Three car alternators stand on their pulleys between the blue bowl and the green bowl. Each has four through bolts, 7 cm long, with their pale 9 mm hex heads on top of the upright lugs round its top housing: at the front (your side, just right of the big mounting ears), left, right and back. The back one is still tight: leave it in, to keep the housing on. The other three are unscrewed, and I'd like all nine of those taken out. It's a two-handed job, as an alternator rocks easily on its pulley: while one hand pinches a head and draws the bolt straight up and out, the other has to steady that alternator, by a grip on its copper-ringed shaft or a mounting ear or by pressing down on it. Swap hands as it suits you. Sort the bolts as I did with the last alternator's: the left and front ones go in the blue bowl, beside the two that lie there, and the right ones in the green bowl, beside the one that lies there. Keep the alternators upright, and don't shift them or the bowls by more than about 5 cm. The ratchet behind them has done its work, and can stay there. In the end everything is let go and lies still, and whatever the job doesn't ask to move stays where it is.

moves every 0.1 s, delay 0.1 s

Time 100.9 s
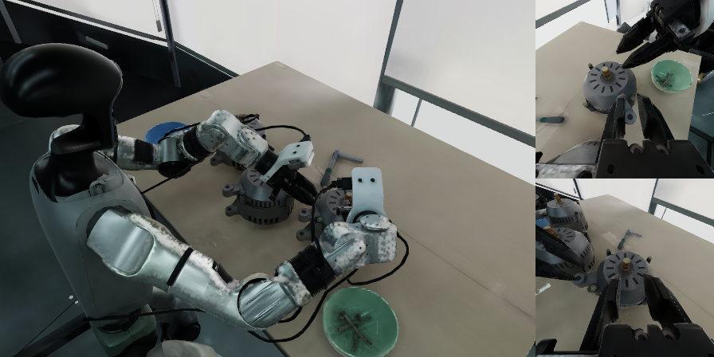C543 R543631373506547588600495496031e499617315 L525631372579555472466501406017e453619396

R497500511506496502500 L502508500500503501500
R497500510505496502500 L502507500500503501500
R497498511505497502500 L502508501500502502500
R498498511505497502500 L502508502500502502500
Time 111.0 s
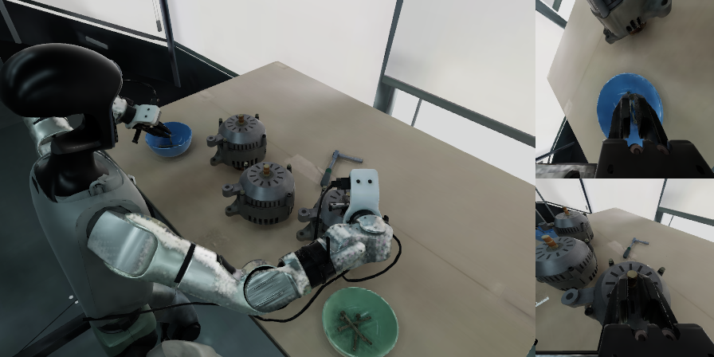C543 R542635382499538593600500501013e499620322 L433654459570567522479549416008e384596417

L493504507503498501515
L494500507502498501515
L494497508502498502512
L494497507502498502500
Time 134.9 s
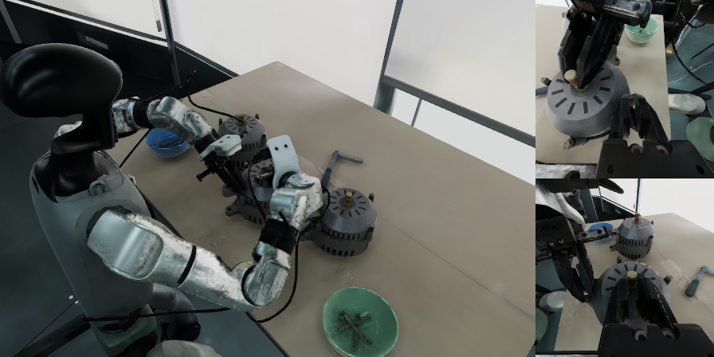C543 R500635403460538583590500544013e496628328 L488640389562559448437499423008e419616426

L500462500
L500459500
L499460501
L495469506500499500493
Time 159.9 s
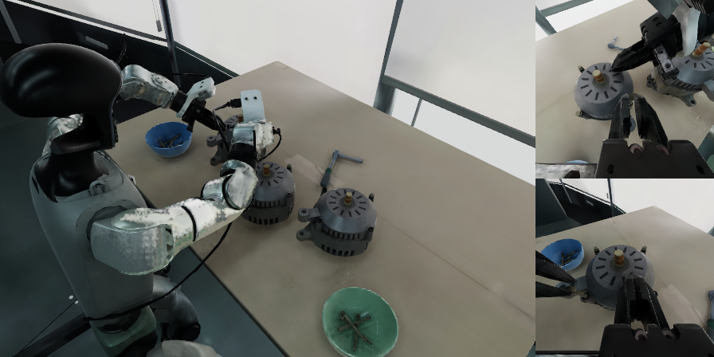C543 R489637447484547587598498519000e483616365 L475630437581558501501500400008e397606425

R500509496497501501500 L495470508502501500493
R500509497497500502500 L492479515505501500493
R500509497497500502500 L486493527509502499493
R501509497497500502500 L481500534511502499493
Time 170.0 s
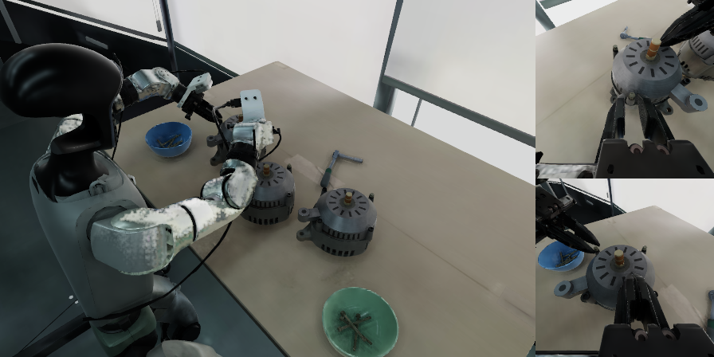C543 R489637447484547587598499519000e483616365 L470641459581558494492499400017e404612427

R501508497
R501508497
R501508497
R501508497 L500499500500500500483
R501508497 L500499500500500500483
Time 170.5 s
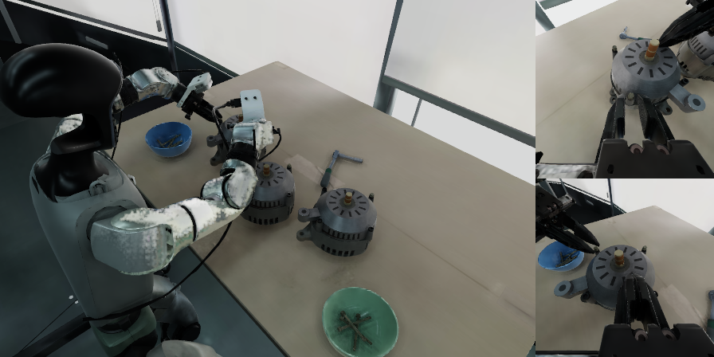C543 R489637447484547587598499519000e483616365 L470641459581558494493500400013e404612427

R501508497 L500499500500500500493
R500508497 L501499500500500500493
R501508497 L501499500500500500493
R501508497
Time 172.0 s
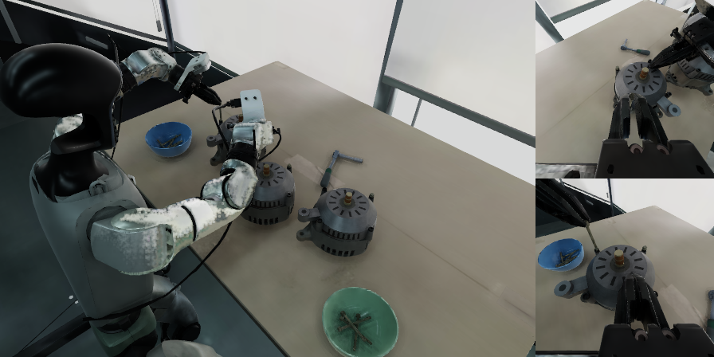C543 R489637447484547587598499519000e483616365 L471626459582557494492500400008e405606427

R500508497 L488482501500500502493
R501508497 L477497501502500502493
R501508497 L470505501505501500493
R501508497 L467512499507502499493
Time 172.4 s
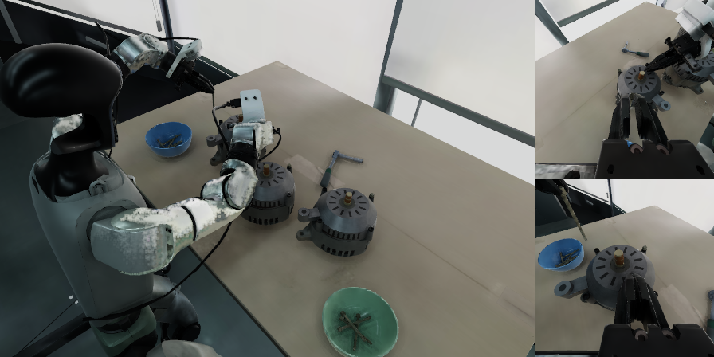C543 R489637447484547587598499519000e483616365 L465621460581559495493501400008e402602427

R500508497 L472510496509504496493
R500508497 L473512496511505495493
R501508497 L474512497512505494493
R501508497 L476511498514506493493
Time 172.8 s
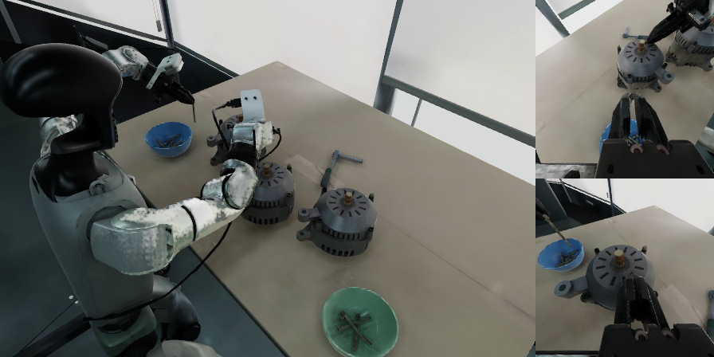C543 R489637447484547587598499519000e483616365 L451629460580560499491510401008e390601422

R501508497 L477510499515505493493
R500508497 L476513500516505493493
R500508497 L475517500516504494493
R501508497 L474520502517504494493
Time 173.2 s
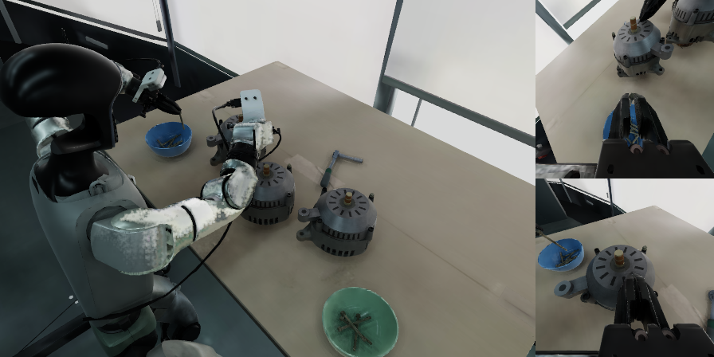C543 R489637447484547587598499519000e483616365 L442636459583556503486526404008e385598418

R500508497 L472522503518503496493
R501508497 L481514503512502497493
R501508497 L482516502511502499493
R501509497497501501500 L483518503511501499493
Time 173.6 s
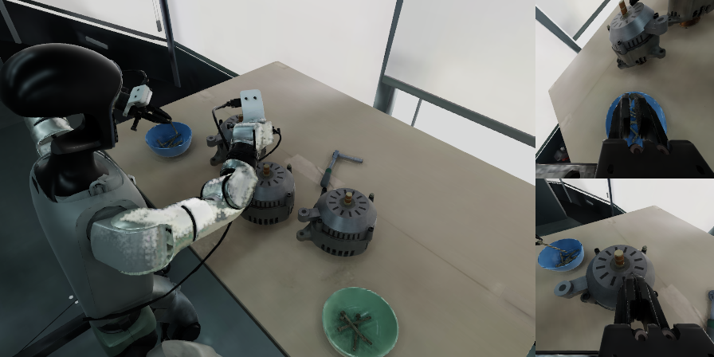C543 R489637447484547587598499519000e483616365 L435642459586550508484543411008e383601418

R501508497 L481522502512501500493
R500508497 L485514502508501501493
R500508497 L488513502507501502493
R500508497 L490514502506500502493
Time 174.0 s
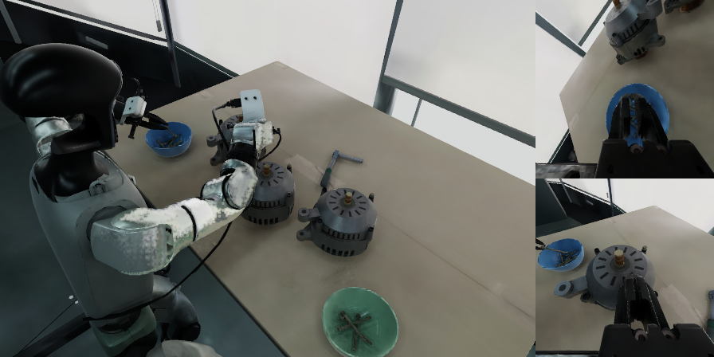C543 R489637447484547587598499519000e483616365 L432647459588546512483553417008e383606418

R500508497 L490515501506500501493
R500508497 L491512501506500501493
R500508497 L491511501505500502493
R501508497 L491511501505500502493
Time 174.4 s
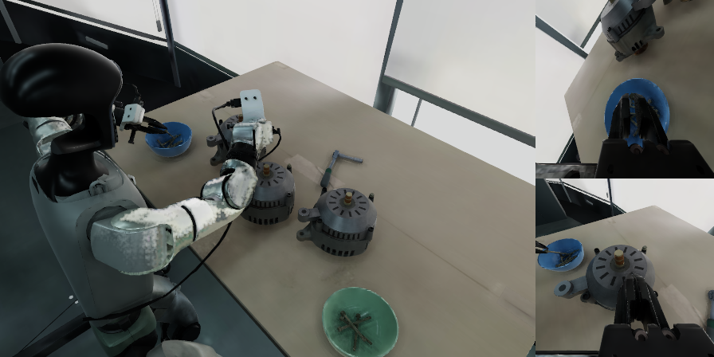C543 R489637447484548587598498519000e483616365 L431651459589544514483558421008e383611418

R501508497 L491511501504500502493
R501509497 L492510501504500501493
R501508497 L493506502502499502515
R500508497 L494504501501499502515
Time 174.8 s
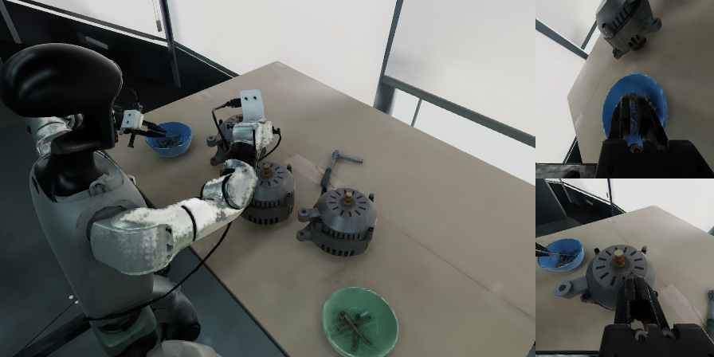C543 R489637447484548587598498519000e483616365 L430654459589543515483562424009e383614418

R501508497 L494502501501499502512
R501508497 L494503501
R500508497 L494503501
R500508497 L494503501
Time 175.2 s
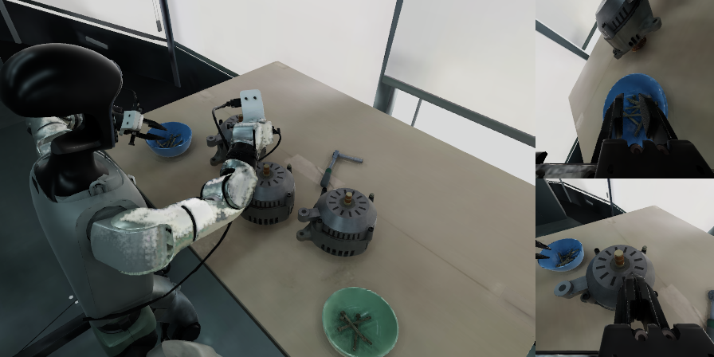C543 R489637447484548587598498519000e483616365 L430654460589543515483563424021e383614418

R501508497 L495502500
R500508497 L496502500
R500508497
R501508497
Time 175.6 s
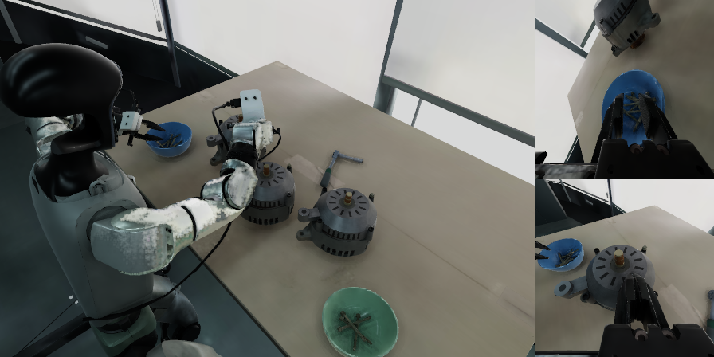C543 R489637447484548587598498519000e483616365 L428655460588544516482563424021e383614418

R501508497
R500501497 L500493500
R500494497 L499487499
R501490496498500501532 L497475499499500500511
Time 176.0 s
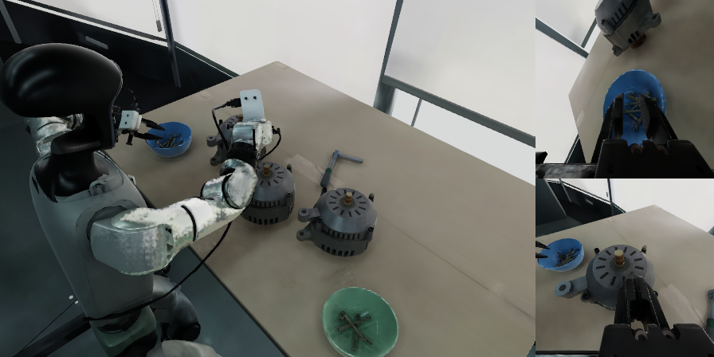C543 R489637447484549586598499519000e483616365 L428653460588545516482563424021e383612418

R501488496500500502532 L497469500499499499511
R501489498501500501523 L499475500500500499506
R500479497502500500505 L498473499
R500470495503499500500 L494469498
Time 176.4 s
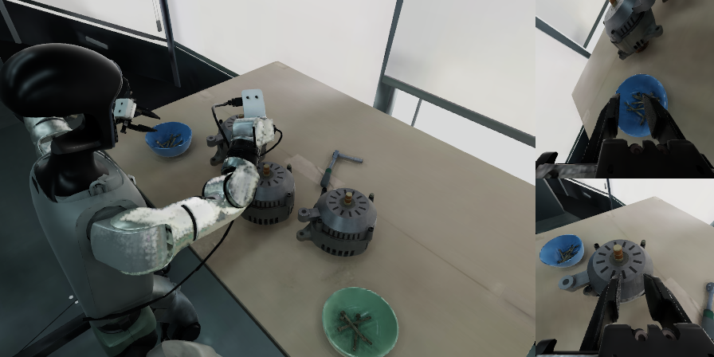C543 R490636444485553583598501518031e485615364 L426645460587546516482562424032e382604417

R500463492504499500500 L491465499
R498462491504498501500 L492469498
R497472494504498501500 L495481499
R497481499504498501500 L498490500
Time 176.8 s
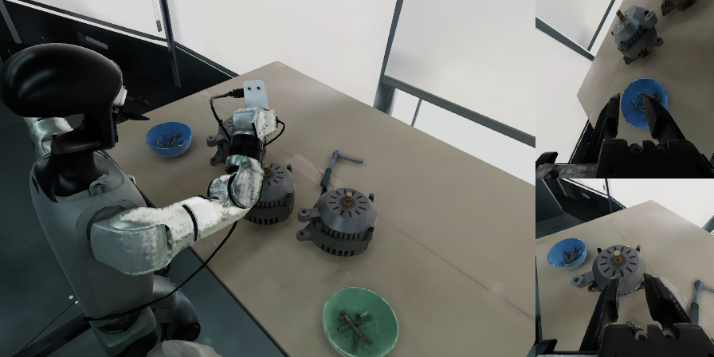C543 R492629441486553584599500516031e487613363 L423635459588546516481562424032e383597417

R495488502504498501500
R497489502503499500500
R497489502503499500500
R498490502503499500500
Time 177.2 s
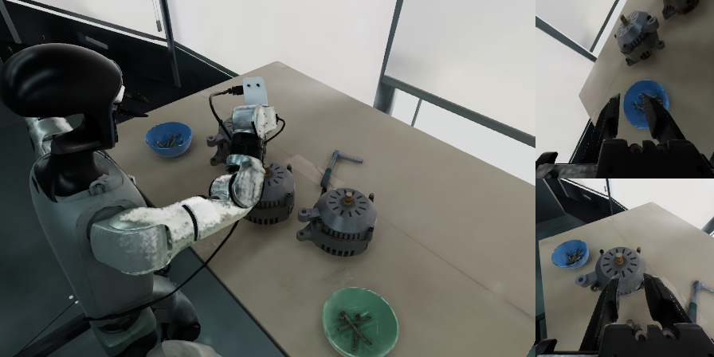C543 R491627440485553584599500517031e488612363 L423633459588544516483562424032e383596417

R498491503503499500500
R499494502
R499496501
hold
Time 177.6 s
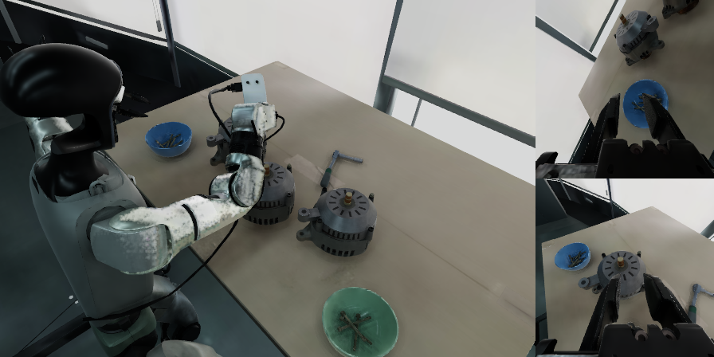C543 R490625441484551585598500518031e488612363 L423634459588545516482562424032e383596417

hold
hold
hold
hold
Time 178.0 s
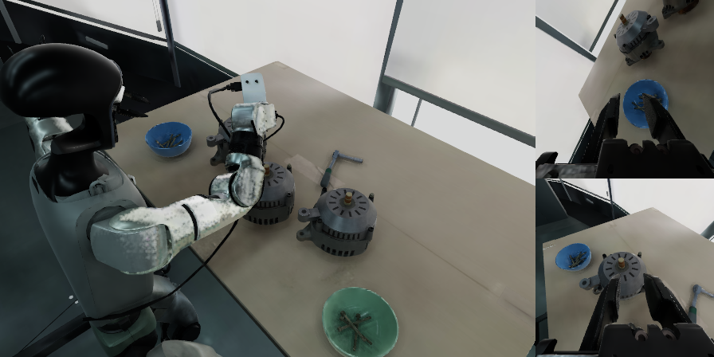C543 R490624441484550585598500518031e488612363 L423634459588545516482562424032e383596417

hold
hold
hold
hold
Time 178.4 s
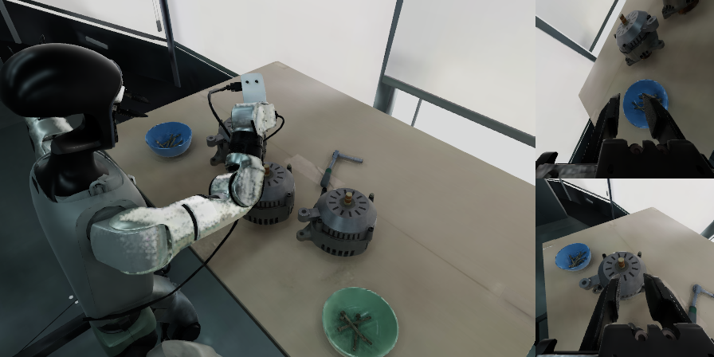C543 R490624441484551585598500518031e488612363 L423634459588545516482562424032e383596417

hold
hold
hold
hold
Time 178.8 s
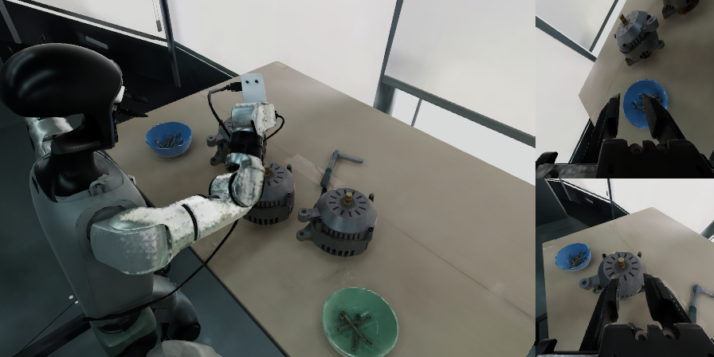C543 R490624441484551585598500518031e488612363 L423634459588545516482562424032e383596417

hold
hold
hold
hold
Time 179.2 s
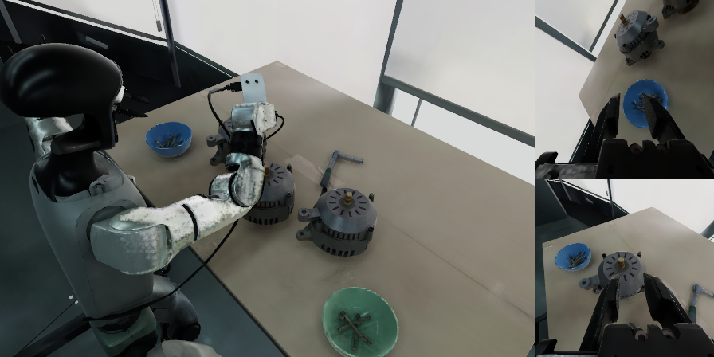C543 R490624441484551585598500518031e488612363 L423634459588545516482562424032e383596417

done
